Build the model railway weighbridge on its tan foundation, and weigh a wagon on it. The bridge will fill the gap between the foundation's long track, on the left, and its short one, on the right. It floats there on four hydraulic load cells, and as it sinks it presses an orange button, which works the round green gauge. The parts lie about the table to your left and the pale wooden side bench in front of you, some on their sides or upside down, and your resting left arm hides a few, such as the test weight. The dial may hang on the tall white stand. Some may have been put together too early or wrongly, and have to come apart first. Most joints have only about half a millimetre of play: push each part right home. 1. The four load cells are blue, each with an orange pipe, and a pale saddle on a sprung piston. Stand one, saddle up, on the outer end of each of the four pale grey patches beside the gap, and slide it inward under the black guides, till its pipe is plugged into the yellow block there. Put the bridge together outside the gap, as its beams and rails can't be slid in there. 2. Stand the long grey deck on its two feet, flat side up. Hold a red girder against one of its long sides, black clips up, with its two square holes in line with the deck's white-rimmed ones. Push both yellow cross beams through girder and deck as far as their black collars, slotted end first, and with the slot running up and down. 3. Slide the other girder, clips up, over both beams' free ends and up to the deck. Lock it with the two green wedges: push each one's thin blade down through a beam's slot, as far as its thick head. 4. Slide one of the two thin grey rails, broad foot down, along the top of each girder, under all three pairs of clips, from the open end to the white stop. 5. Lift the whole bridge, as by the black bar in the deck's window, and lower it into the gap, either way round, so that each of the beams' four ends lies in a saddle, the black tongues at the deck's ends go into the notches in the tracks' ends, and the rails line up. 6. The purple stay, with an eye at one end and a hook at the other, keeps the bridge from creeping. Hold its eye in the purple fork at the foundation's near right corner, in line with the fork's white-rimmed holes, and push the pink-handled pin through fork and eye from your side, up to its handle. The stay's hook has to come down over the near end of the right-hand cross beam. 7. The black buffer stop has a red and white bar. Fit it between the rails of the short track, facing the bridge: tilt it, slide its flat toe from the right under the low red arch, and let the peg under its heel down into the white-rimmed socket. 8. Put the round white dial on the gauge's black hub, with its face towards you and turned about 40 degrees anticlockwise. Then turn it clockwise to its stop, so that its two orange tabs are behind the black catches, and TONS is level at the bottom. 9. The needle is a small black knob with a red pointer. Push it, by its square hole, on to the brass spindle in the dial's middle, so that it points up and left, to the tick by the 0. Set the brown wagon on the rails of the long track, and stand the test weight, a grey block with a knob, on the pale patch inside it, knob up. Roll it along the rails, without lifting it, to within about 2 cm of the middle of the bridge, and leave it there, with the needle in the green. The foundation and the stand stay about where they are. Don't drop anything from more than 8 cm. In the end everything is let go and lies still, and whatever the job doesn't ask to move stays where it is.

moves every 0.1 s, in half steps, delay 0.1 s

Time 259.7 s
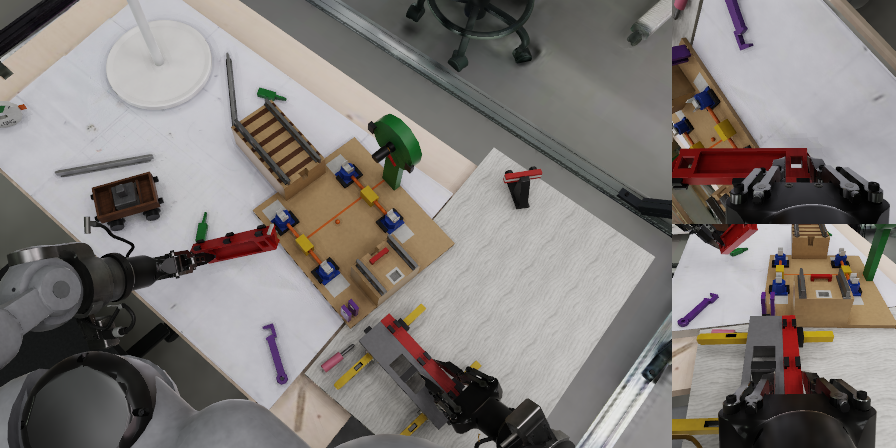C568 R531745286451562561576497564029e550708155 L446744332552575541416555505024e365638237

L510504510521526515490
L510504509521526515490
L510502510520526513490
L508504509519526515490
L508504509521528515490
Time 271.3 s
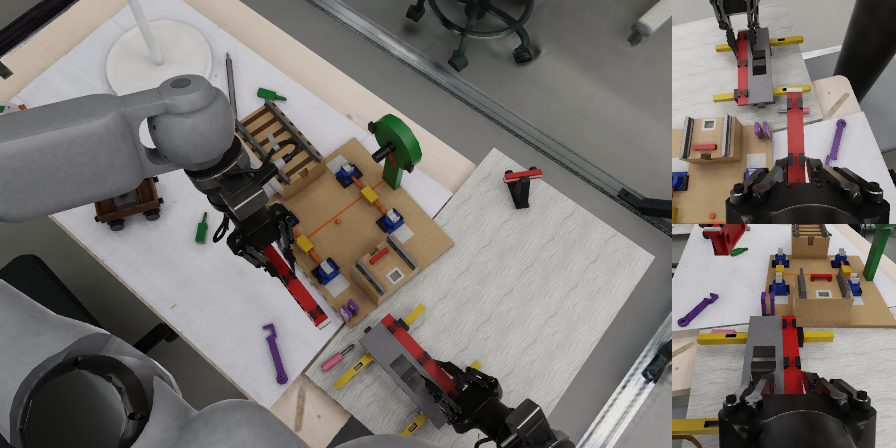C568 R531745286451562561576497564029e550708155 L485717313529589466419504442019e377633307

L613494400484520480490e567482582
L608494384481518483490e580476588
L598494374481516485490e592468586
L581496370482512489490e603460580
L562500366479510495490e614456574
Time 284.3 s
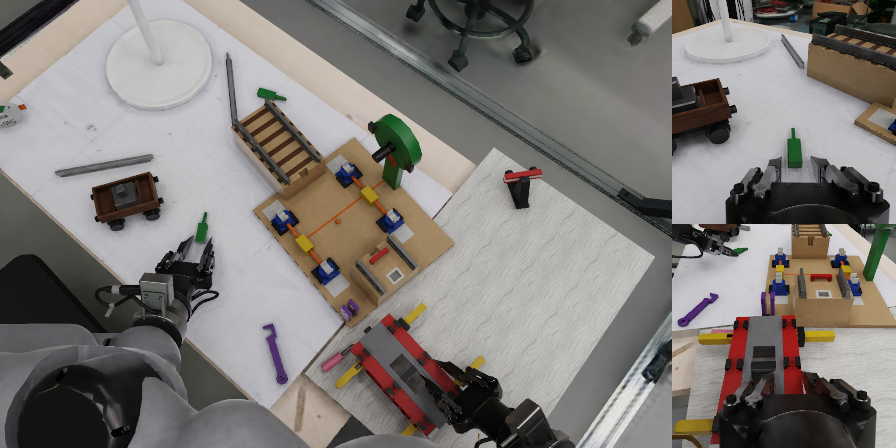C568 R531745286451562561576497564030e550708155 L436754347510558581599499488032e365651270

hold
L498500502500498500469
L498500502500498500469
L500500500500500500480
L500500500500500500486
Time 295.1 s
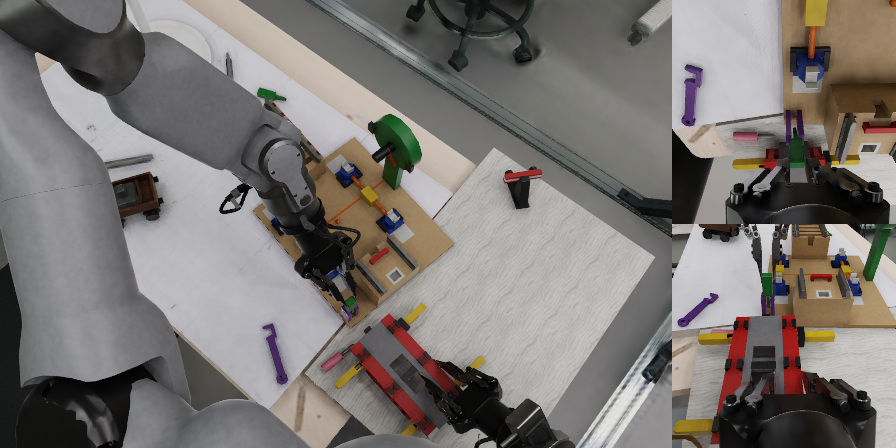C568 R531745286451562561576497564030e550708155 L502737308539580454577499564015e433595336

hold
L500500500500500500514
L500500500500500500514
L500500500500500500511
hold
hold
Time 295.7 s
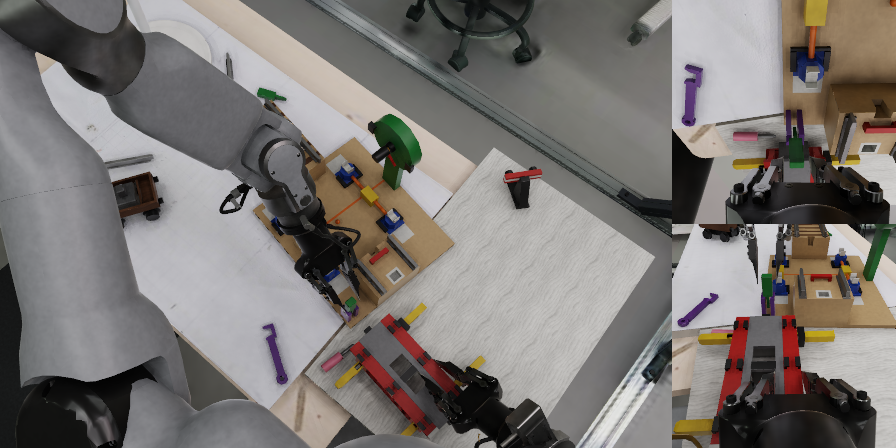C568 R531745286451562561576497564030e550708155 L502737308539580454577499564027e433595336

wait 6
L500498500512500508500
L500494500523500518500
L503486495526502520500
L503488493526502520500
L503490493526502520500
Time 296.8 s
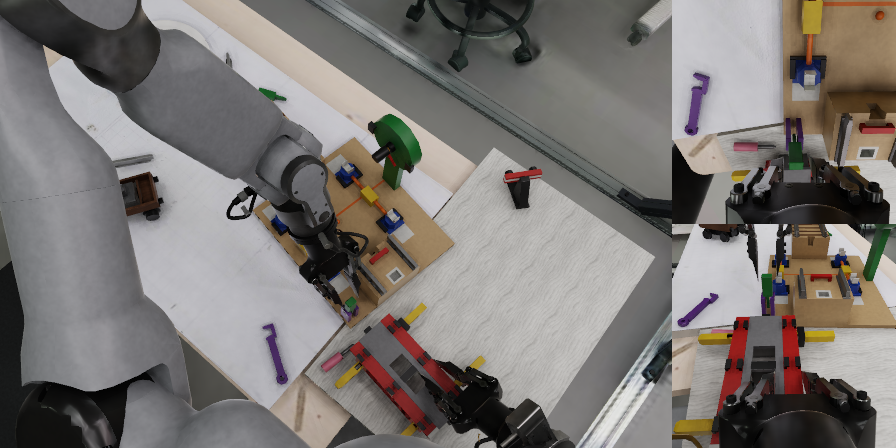C568 R531745286451562561576497564030e550708155 L501736309528591468577499564027e440587333

L503492493526502520500
L503494495526502522500
L503494493526502522500
L503494493526504520500
L501496494524504520500
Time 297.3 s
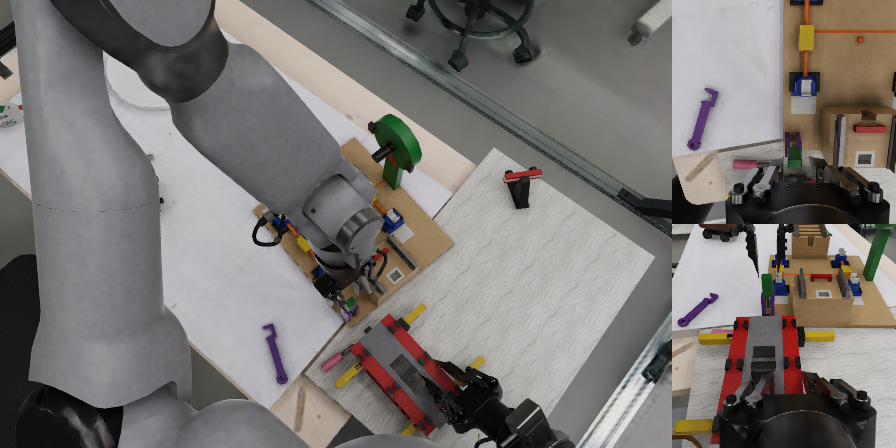C568 R531745286451562561576497564030e550708155 L501735310508599492577498564027e457578327

L503498493514502512500
L505500493
hold
hold
hold
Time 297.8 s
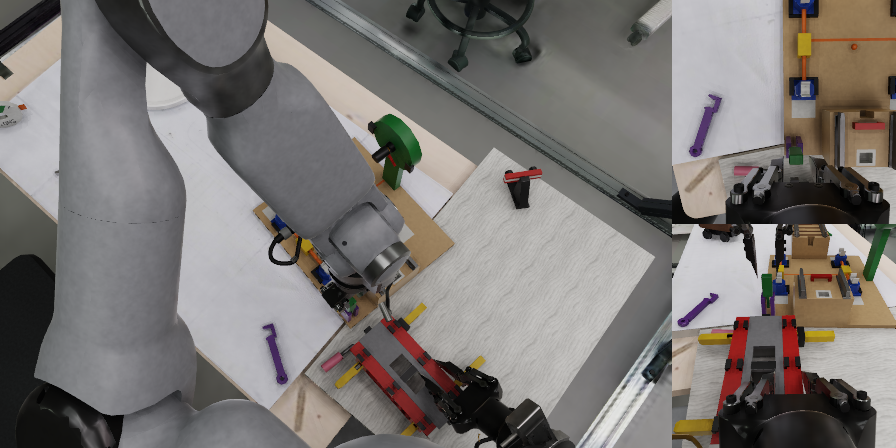C568 R531745286451562561576497564030e550708155 L501734309501600501578498563027e466577325

L500504500
L500510500500502500500
L500512500498504500500
L500512500
L498512502500504500500
L498508502
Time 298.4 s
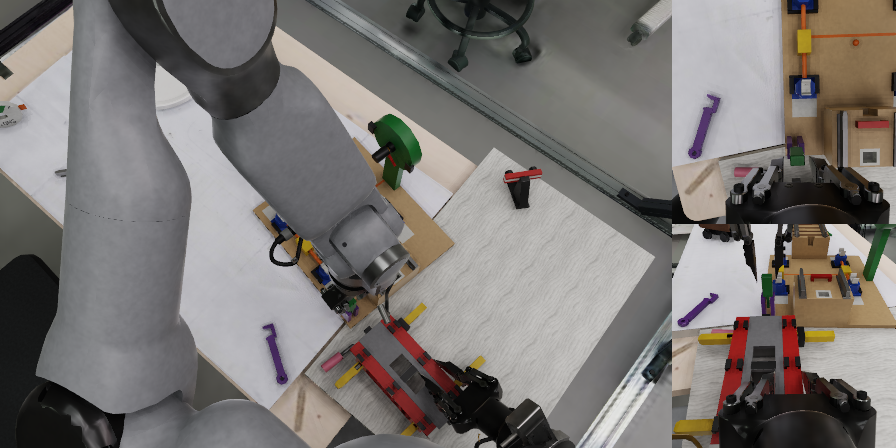C568 R531745286451562561576497564030e550708155 L501737308501600500579499561027e467578326

Le493506507
L500500502500500500473e493504505
L502500500500498500473
L502500502500500500484
L500500500500500500486
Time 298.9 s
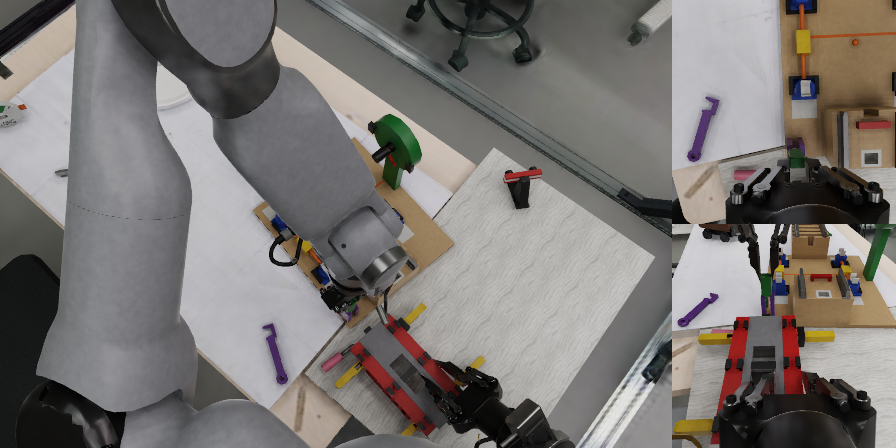C568 R531745286451562561576497564030e550708155 L501737309501600500580499560015e467579326

L500500500500500500486
L500500500500500500486
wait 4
L500468498500498500490
L499438494500496500490
L500432464502482498490
L499444433502470498490
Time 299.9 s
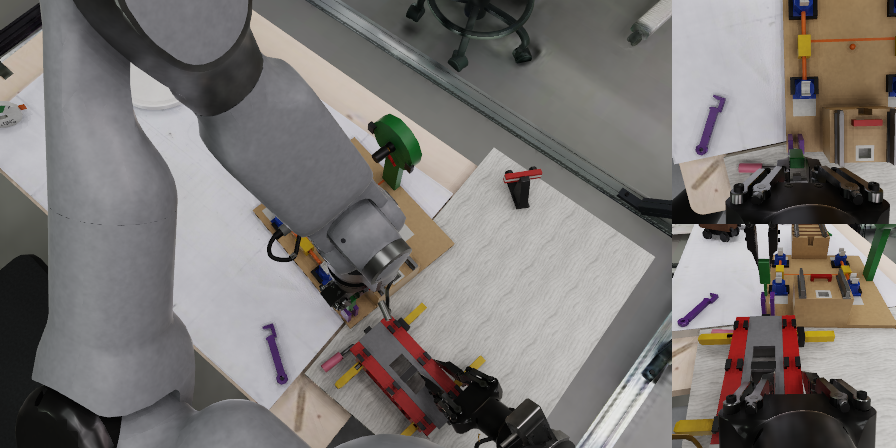C568 R531745286451562561576497564030e550708155 L501730307501600501577499564015e464574323

L499460421500470498490
L502472427500470498490e521470466
L501484449498482500490e534468460
L501490457502482500490
L504490442502468498490
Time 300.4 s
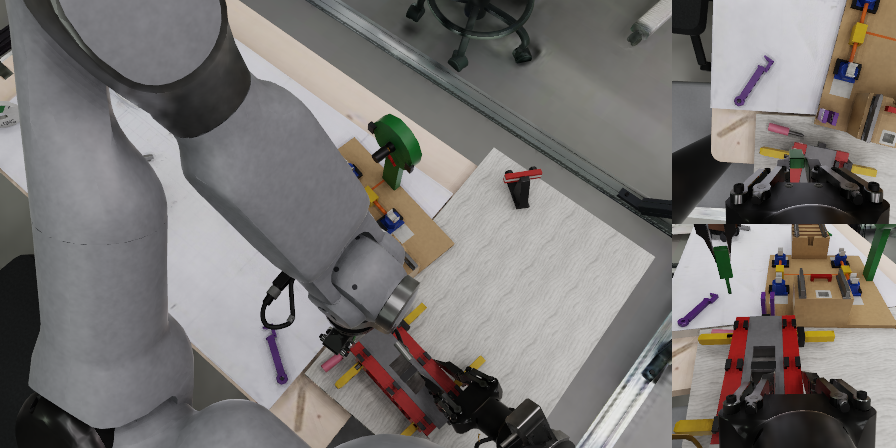C568 R531745286451562561576497564030e550708155 L501722291501600501557499582015e464568316

L501492433500466500490
L505494436498468500490e541494481
L511496443500468500490
L512498449500466500490
L514500453500466500490e531520513
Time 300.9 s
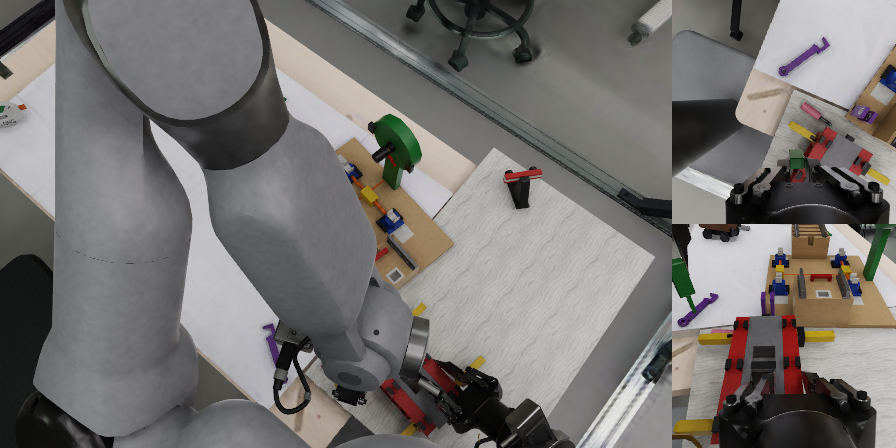C568 R531745286451562561576497564030e550708155 L503721275501600501525499597015e472566312

L515500457500466500490e525532526
L521500454498466498490
L524500463500464498490
L526500473502464498490e524534524
L527500477500466498490e519548541
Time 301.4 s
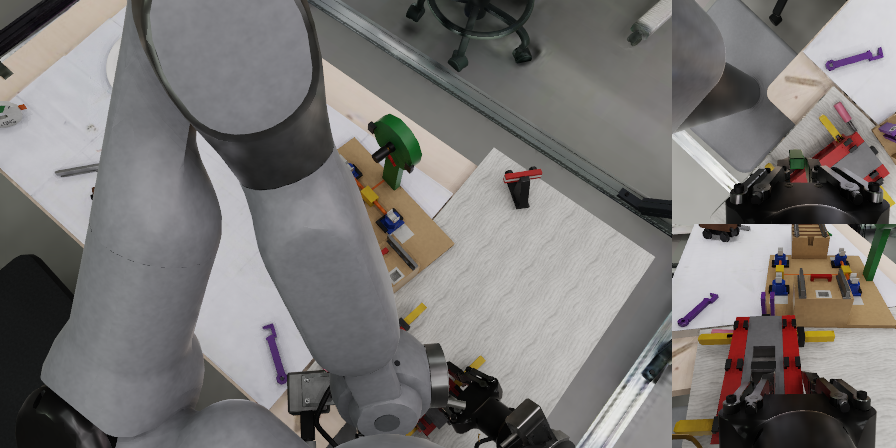C568 R531745286451562561576497564030e550708155 L507721266500600503491497600015e481571312

L529504471496464499490
L533506482500464500490
L535510490500464500490e524552534
L535514492500464498490e516568548
L537522490498462498490
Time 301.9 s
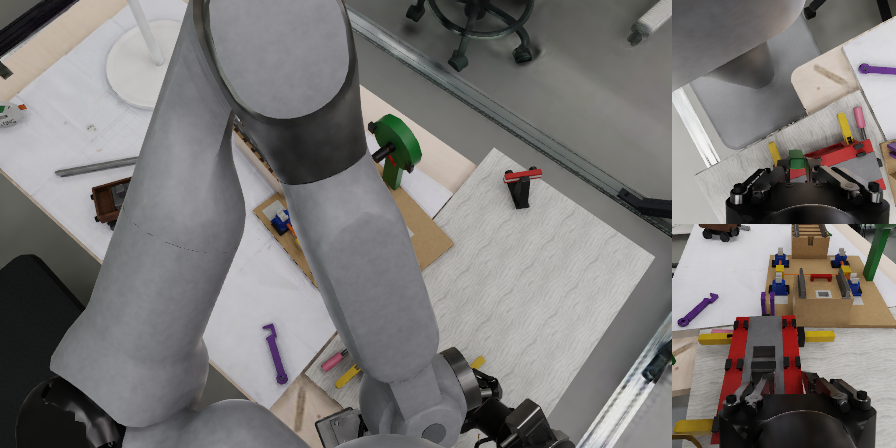C568 R531745286451562561576497564030e550708155 L515722262500600503458497591015e486581319

L538526498498464500490
L525518502500478500490e509554531
L516520501500490500490e506562535
L515524491496492499490
L517522495500492498490
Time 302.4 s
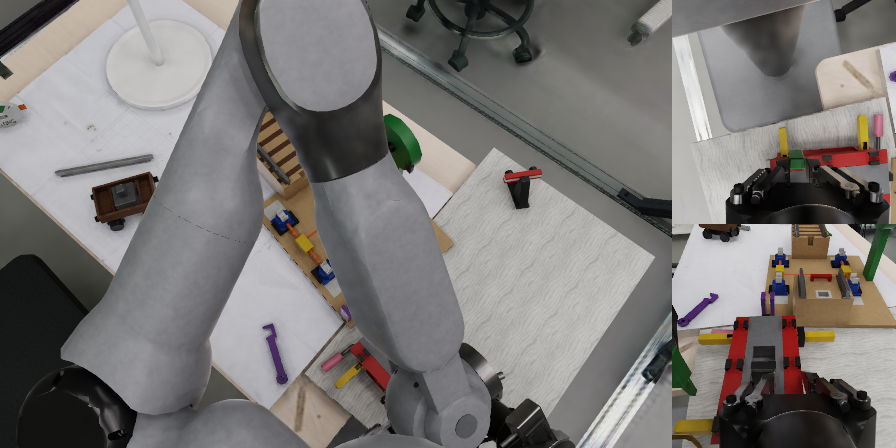C568 R531745286451562561576497564030e550708155 L522728262500600502439498580015e490595326

L512520498500494500490e509548519
L510516498e502554526
L510512496498494500490
L512510498
L510510498500496500490e500538514
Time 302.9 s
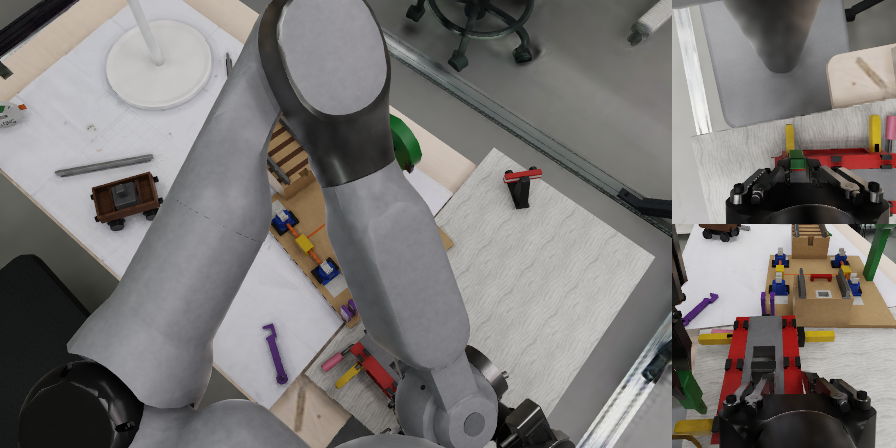C568 R531745286451562561576497564030e550708155 L525732261499600502436498577015e492604330

L508510499e497546519
L507510495498496498490
L506504499
hold
hold
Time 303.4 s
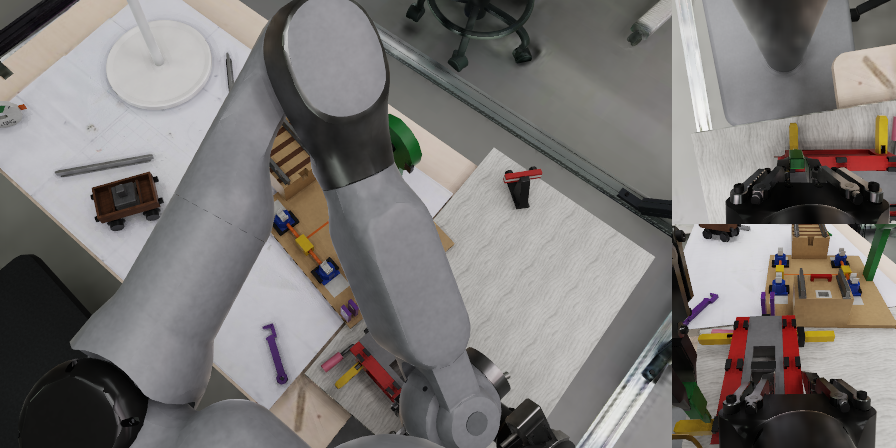C568 R531745286451562561576497564030e550708155 L526734261500600502434499575015e492610332

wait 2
L502502502
L502504500
L502506500
L500508500e494538513
L500508500e491546518
L499508496
L502508498
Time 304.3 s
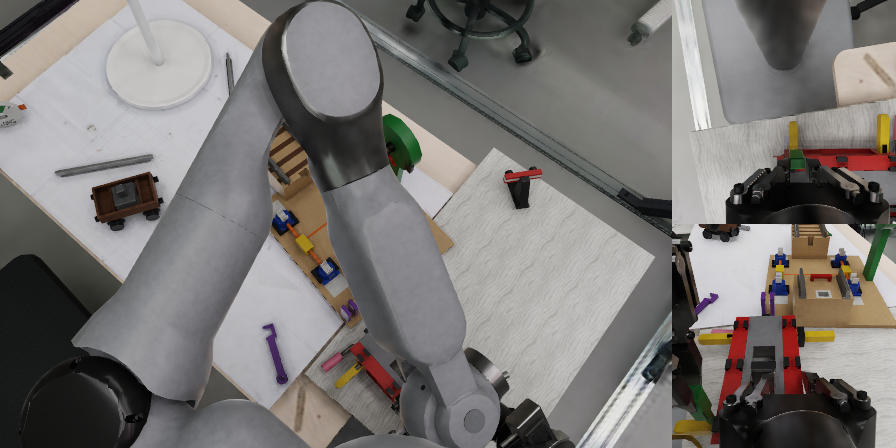C568 R531745286451562561576497564030e550708155 L526736261500600502434499575015e491615334

L502510500
L500508500e497526507
L500508500e497524507
L500506498
L500506500
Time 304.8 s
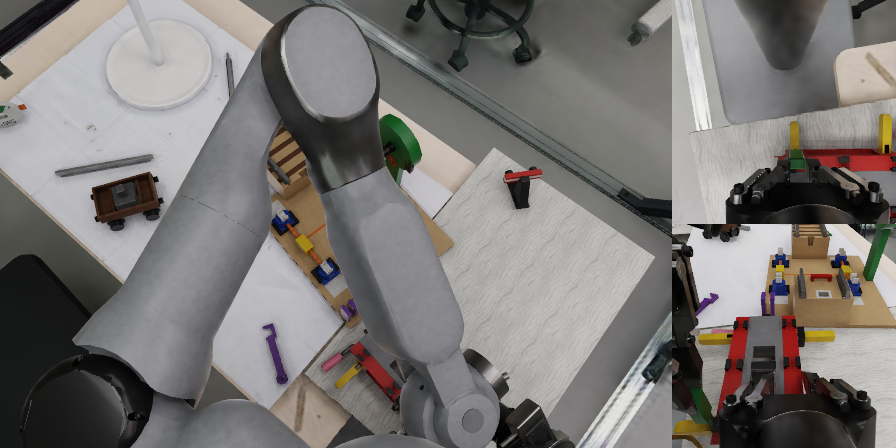C568 R531745286451562561576497564030e550708155 L526736261500600502434499575015e490619335

L500506500
L500506500
L500506500
L500506500
L500506500
L500506500
L500506500
L500506500
L500506500
L500504500
L500500500
L500498500
L500494500e493520507
L500496500e493522507
L501498496
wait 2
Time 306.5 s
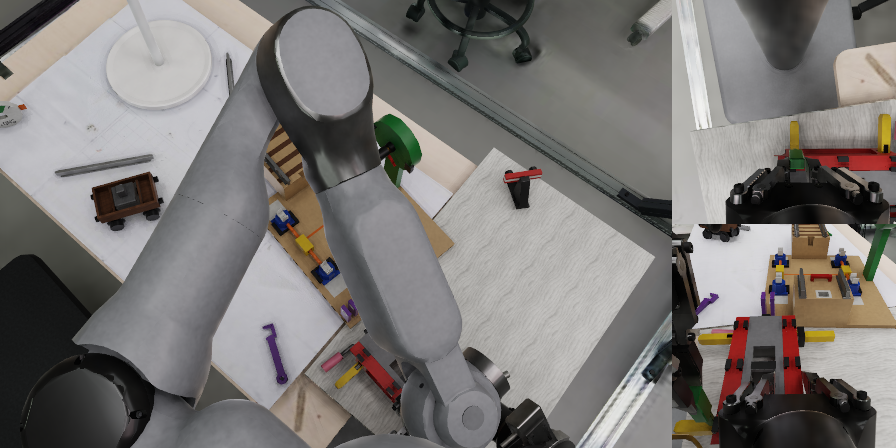C568 R531745286451562561576497564030e550708155 L527735261500600502434499575015e489621336

hold
L500504498502500500490
L498510498
L497512496
L498508498e500520502
L496506499e498520502
L496506499
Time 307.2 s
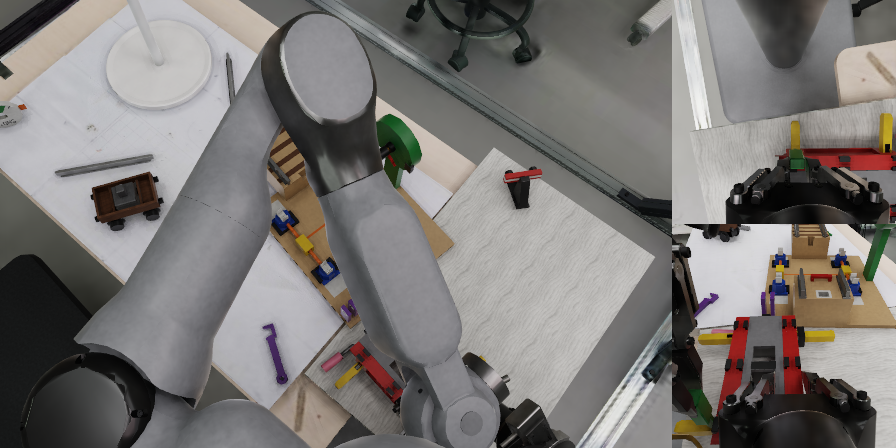C568 R531745286451562561576497564030e550708155 L527736261501600503434498575015e490622336

L498506498
L498506498
L496506499
L496506499
L498506498
L498506498
L496506499
L496506499
L498506498
L498506498
L498500498
L498494498
L498496498
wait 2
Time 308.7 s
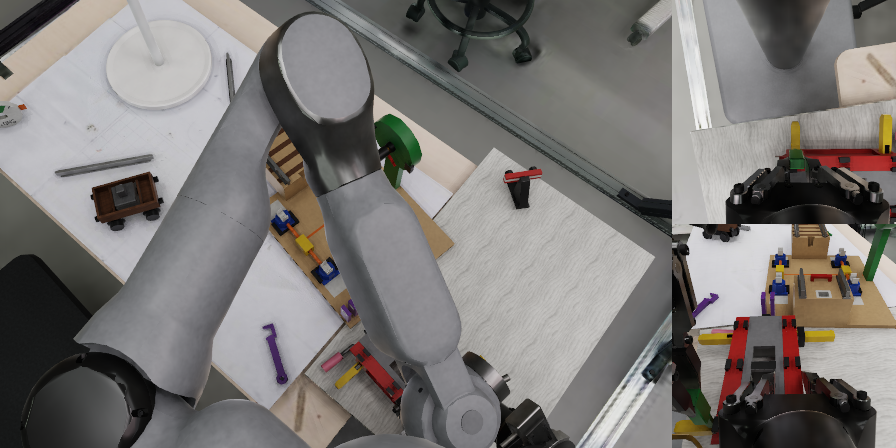C568 R531745286451562561576497564030e550708155 L527736261500600503434498575015e489623337

hold
L498504502
L500508502
L500510502
L500508502
L500506502
L500506502
L500506502e498512502
L500506502e498512502
L500506502
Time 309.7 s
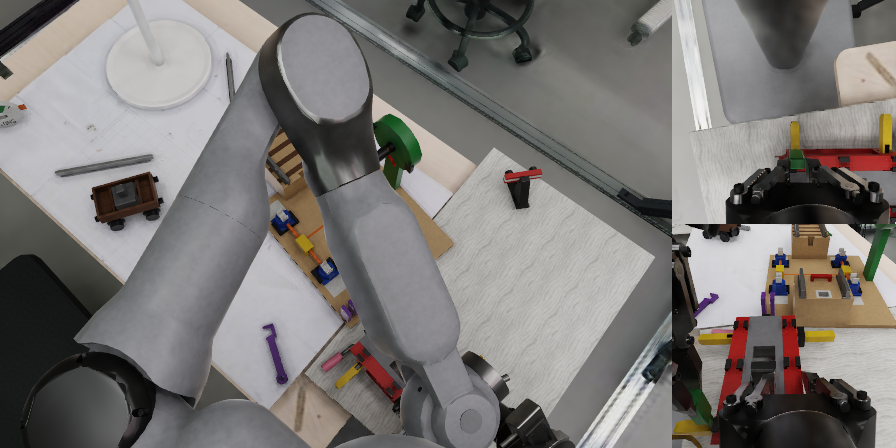C568 R531745286451562561576497564030e550708155 L527736261500600503434498575015e489624337

L500506502
L500506502
L500506502
L500506502
L500506502
L500506502
L500506502
L500502502
L500496502
L500496502
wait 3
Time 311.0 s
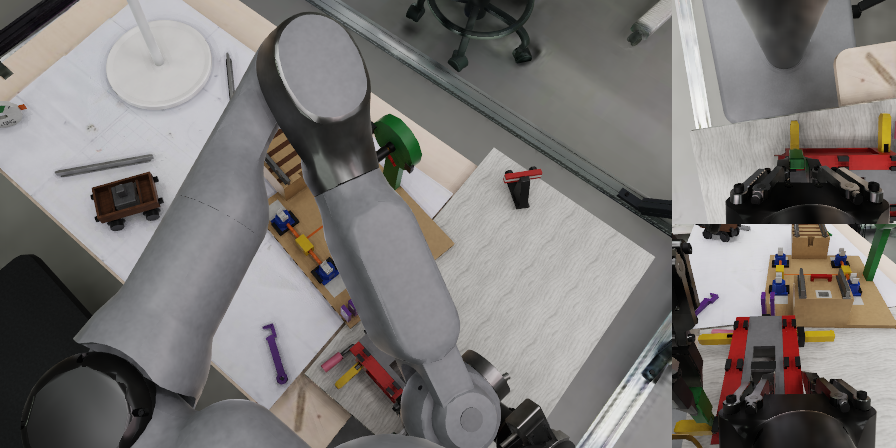C568 R531745286451562561576497564030e550708155 L527736261500600503434498575015e489624337

L500504498
L499510496
L500508498
L500506500
L500506500
L500506500
L500506500
L500506500
L500506500
L500506500
L500506500
L500506500
L500506500
L500506500
L500506500
L500506500
L500500500
L500494498
L500496498
hold
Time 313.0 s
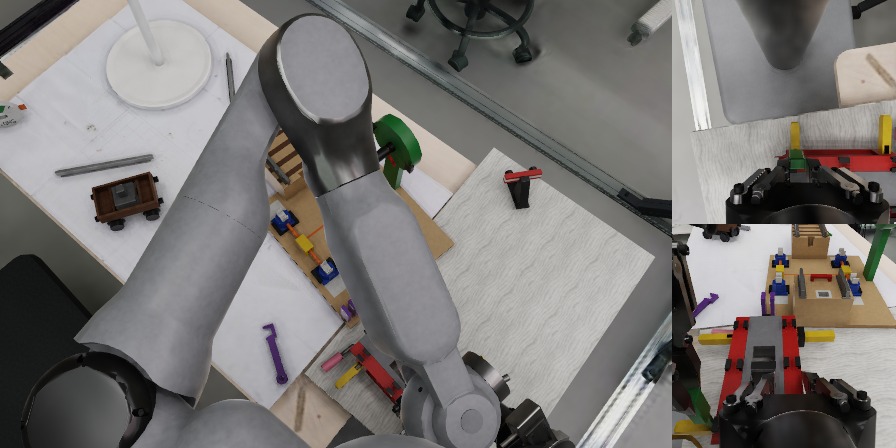C568 R531745286451562561576497564030e550708155 L527736261500600503434498575015e489624337

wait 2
L498502500
L496504503
L498508502
L498512502
L498510500
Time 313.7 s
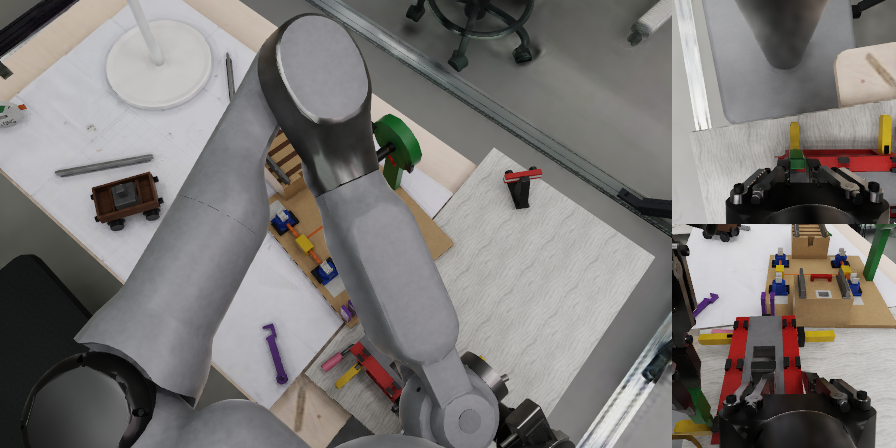C568 R531745286451562561576497564030e550708155 L526736261500600503434498575015e489624337

L500508500
L500508500
L498508500
L498508500
L500508500
L500508500
L498508502
L498508502
L498508500
L498508500
L498508502
L498508502
L498504500
L500502500
L500498502
L500496502
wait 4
L500502500
L500504498
L500508498
L500512498
